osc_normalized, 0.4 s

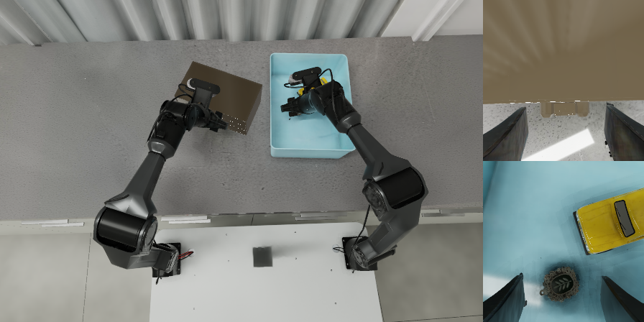R 431 -136 48, 38 6 -92, 18 -98 1, 58. L 384 150 89, 42 -19 -89, -41 -91 0, 57. Camera 4 56 824, 31 0 -95, -3 -100 -1

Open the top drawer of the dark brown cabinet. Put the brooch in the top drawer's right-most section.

[0.003, -0.003, -0.055, 0.000, 0.000, 0.000, -0.17, 0.007, -0.003, -0.004, 0.000, 0.000, 0.000, -0.12]
